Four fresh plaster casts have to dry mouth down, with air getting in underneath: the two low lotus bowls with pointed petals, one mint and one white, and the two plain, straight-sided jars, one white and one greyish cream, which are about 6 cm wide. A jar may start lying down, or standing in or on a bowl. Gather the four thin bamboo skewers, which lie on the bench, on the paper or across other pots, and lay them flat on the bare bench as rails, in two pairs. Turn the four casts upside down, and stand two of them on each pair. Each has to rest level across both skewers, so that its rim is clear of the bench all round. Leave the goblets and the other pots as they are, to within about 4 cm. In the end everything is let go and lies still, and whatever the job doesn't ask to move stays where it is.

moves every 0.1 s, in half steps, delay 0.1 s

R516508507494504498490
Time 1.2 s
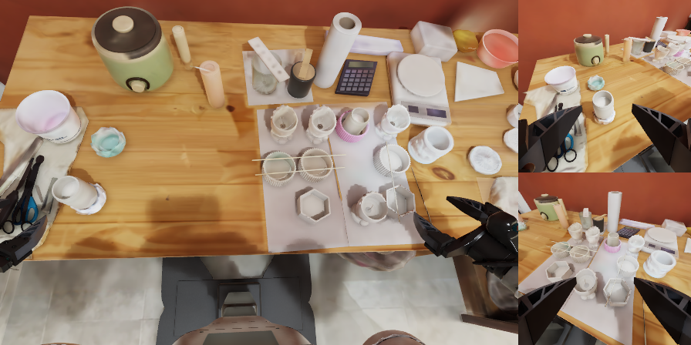C570 R601637281467558575592500540089e597604160 L399634278530558575592502461090e413638172

R531514516488508497490
R558542530478516495461
R580568539468522492465
R577594541468520492460
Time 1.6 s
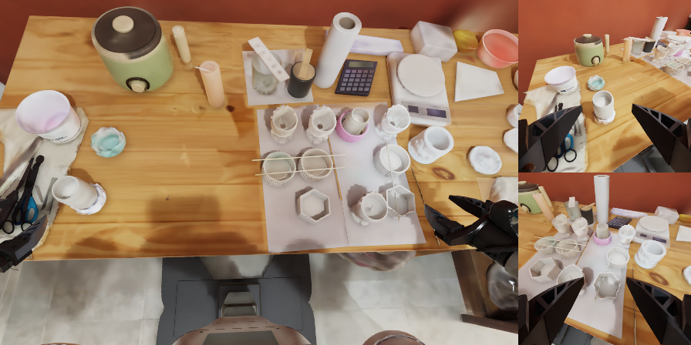C570 R613645286479570568596502528049e604603167 L399634278530558575592502461090e413638172

R570606539472518492469
R558614530474516494479
R550612529478512495491e543484573
R535584520484508497500e532482558
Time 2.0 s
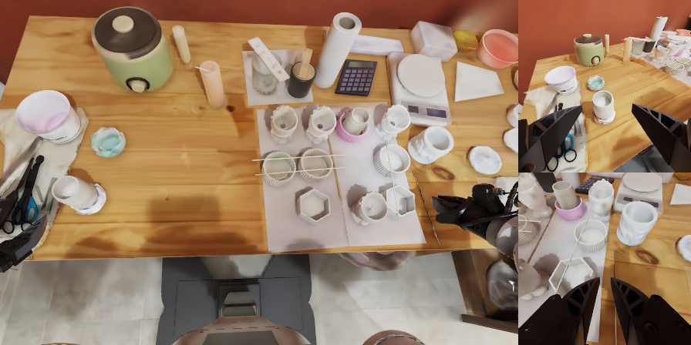C570 R626667294491582557599500516016e614601181 L399634278530558575592502461090e413638172

R522558507488506499500
R510526503494502500500
R502508502
hold
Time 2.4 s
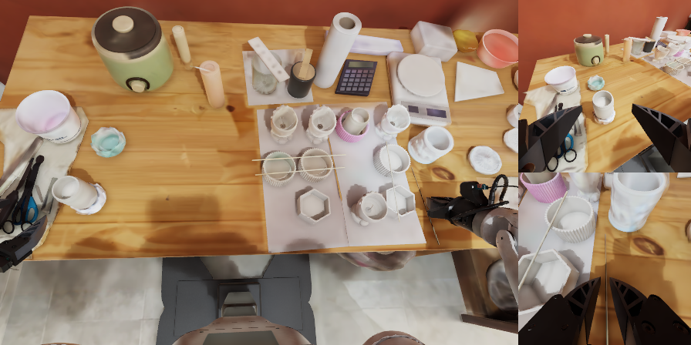C570 R629674295493585552599500514015e617600187 L399634278530558575592502461090e413638172

hold
hold
R502512500
R504522500
R504526498
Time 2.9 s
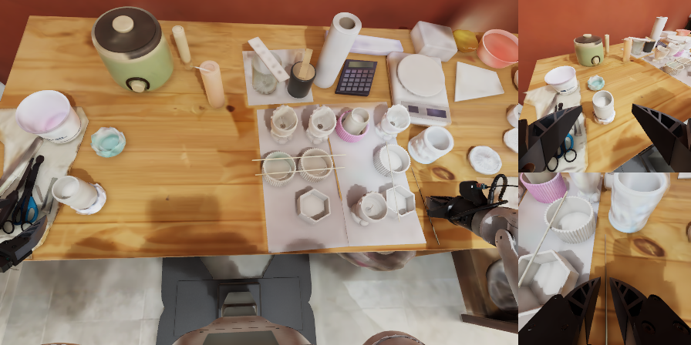C570 R629676295492585553599500514015e618600188 L399634278530558575592502461090e413638172

R502524498
R500520500
R500516500
R500506502
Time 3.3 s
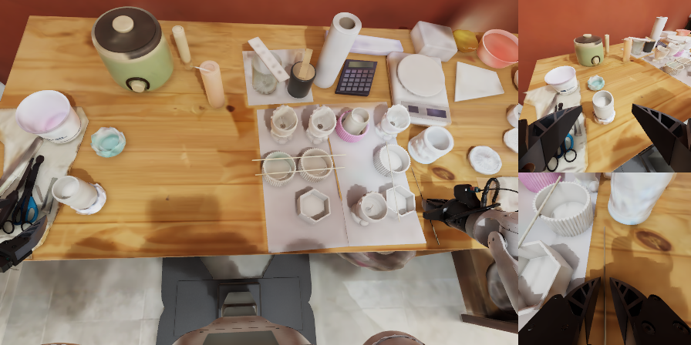C570 R630680295493585552599500514015e618600189 L399634278530558575592502461090e413638172

hold
hold
hold
R500502500500500500485
R500502500500500500485
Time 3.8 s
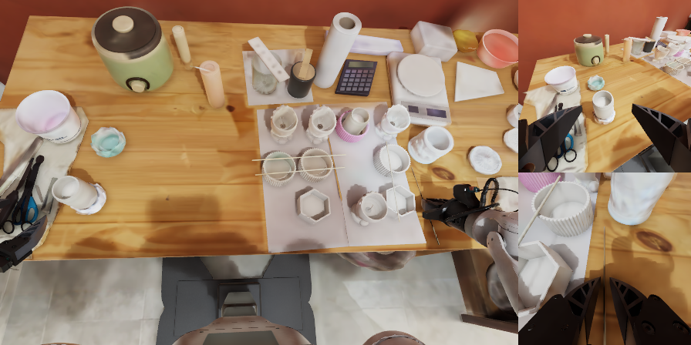C570 R629680295492585553599500514004e618600189 L399634278530558575592502461090e413638172

hold
hold
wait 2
R502488498
R502476498
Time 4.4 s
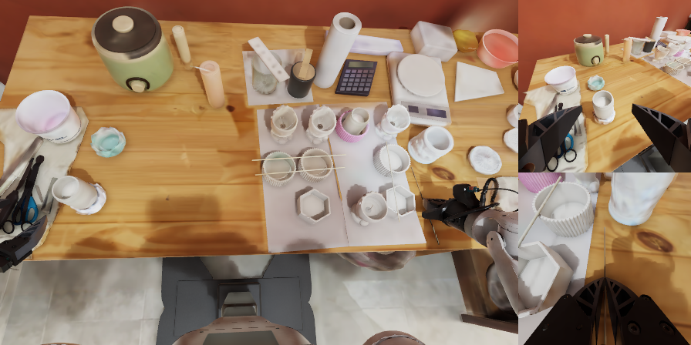C570 R630680295493585552599500514002e618600189 L399634278530558575592502461090e413638172

R500446500
R500422500
R500410502
R500408502
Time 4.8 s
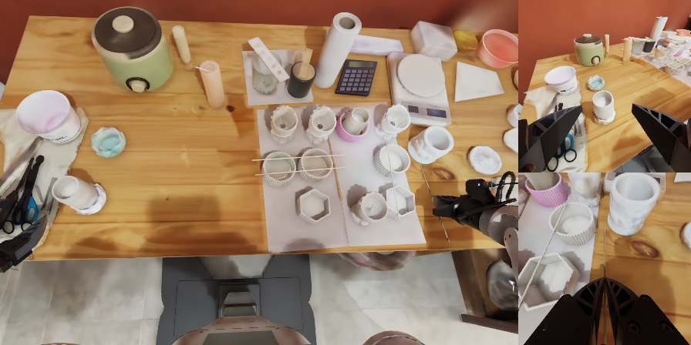C570 R629666295492585552599501514002e617598187 L399634278530558575592502461090e413638172

R500434502e500472494
R500458502e500470498
R500484498
R498492500
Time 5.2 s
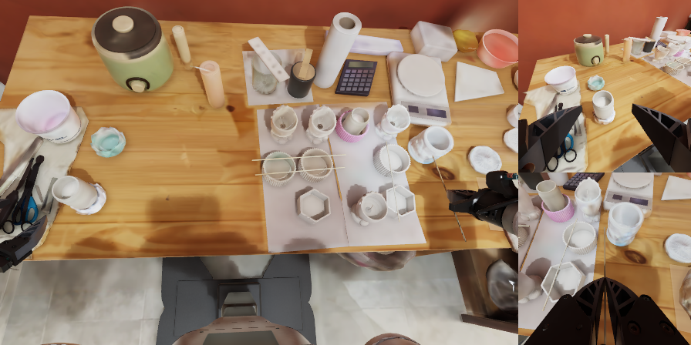C570 R630657295493585553599500514002e617595185 L399634278530558575592502461090e413638172

R498498500
hold
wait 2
R494494500500488500499
R488490501500480500499
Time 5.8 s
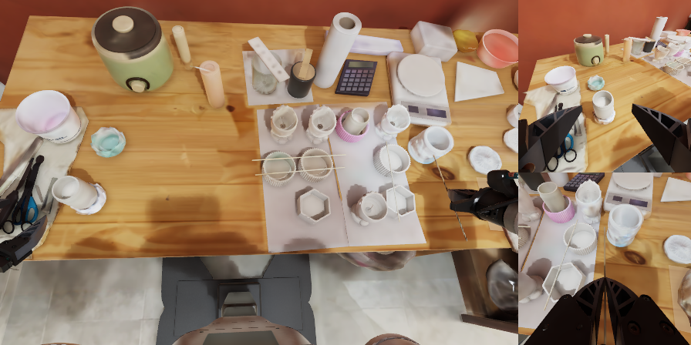C570 R628656295490585552598501518002e617594186 L399634278530558575592502461090e413638172

R482480505500464498499
R471470508500446500499
R469466510500442500499
R467466510500440498499
